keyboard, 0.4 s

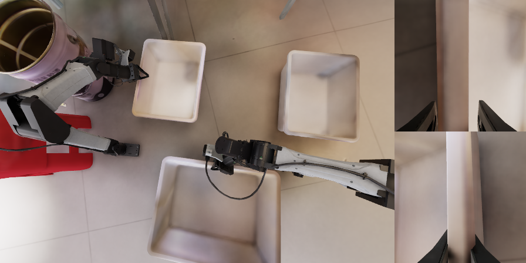R 46 573 -90, -54 72 -43, 15 59 79, 16. L -305 615 360, 50 82 29, 86 -49 -9, 39. Camera 715, -4 99 11, 100 4 0

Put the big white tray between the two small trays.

R> r9 k1 x16 L> d1 f1
